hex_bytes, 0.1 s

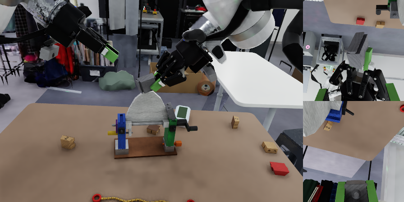R 24 261 570, -66 75 -2, 25 19 -95, 25. L -90 183 565, 80 60 -2, -10 16 98, 64. Camera 593, 3 49 87, 100 -6 0

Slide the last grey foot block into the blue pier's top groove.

7F77F57FE7E082271AFFB82E7FD81C81D7B378F457
